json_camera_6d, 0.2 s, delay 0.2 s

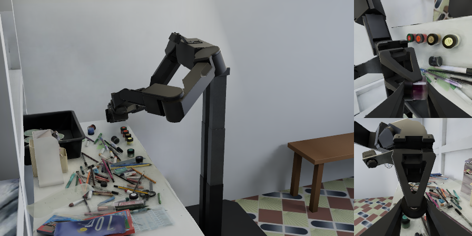R -275 -6 1919, 25 13 -96, -96 14 -23, 32. L -273 -8 1908, -17 37 91, 22 92 -34, 29. Base. Camera 806, 0 -94 -34
{"right": {"position": [-0.275, -0.006, 1.919], "rotation": [-0.103, -0.981, -0.165, -0.962, 0.140, -0.233], "gripper": 0.032}, "left": {"position": [-0.273, -0.008, 1.908], "rotation": [0.962, -0.142, 0.233, 0.216, 0.917, -0.335], "gripper": 0.029}, "base": [0.000, 0.000, 0.000]}

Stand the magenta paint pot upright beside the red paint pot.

{"right": {"position": [-0.275, -0.006, 1.919], "rotation": [-0.103, -0.981, -0.165, -0.962, 0.140, -0.233], "gripper": 0.021}, "left": {"position": [-0.274, -0.007, 1.908], "rotation": [0.961, -0.139, 0.239, 0.216, 0.917, -0.335], "gripper": 0.056}, "base": [0.000, 0.000, 0.000]}
